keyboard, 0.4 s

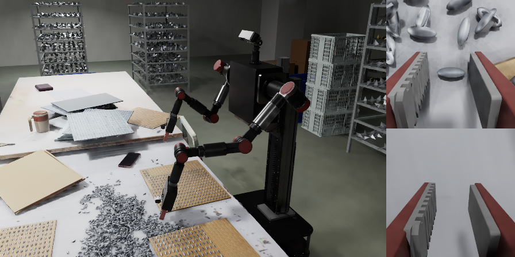R -173 784 1970, -35 94 -1, -4 0 100, 21. L -136 873 1280, -31 95 -1, -4 0 100, 26. Camera 888, 0 34 94, 100 0 0

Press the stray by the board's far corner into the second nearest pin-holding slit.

L> f2 s1 x1
